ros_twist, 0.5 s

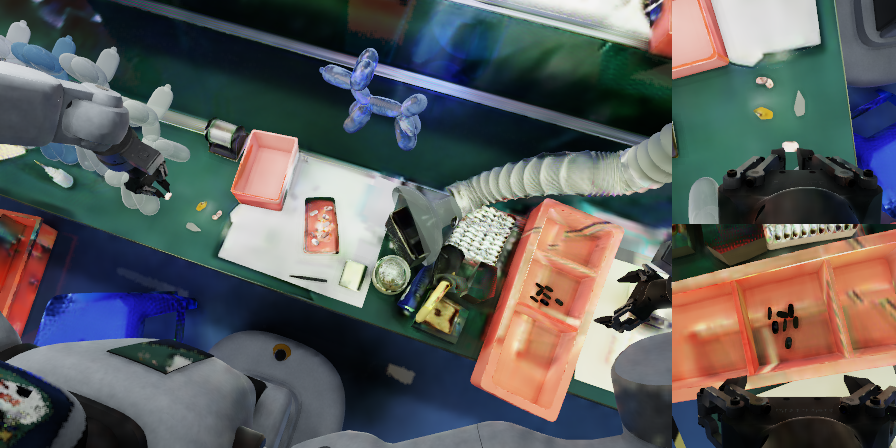R 437 -671 150, 4 10 -99, 94 -35 0, 100. L 366 288 126, 0 0 -100, -99 17 0, 14. Camera 144 -198 966, 31 11 -94, 33 -95 0

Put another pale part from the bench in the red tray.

right_twist: {linear: {x: 0.000, y: 0.000, z: 0.000}, angular: {x: 0.00, y: 0.00, z: 0.00}}
right_gripper: {position: 0.102}
left_twist: {linear: {x: 0.014, y: -0.009, z: 0.001}, angular: {x: 0.02, y: -0.01, z: 0.00}}
left_gripper: {position: 0.010}
